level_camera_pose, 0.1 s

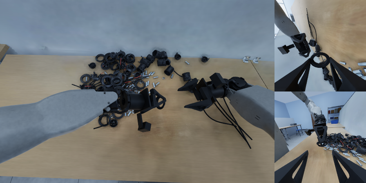R 176 444 180, -98 -1 -21, -21 9 97, 69. L 81 467 169, 84 52 16, -53 85 0, 55. Base. Head 0 62. Camera 573, -1 91 42, 100 1 0
R544611295402499479479509597069 L520617292584552516447585500055 B500500500 E500500

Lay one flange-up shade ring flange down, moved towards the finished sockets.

R544611295402499479479509597070 L523615292591539516461592498044
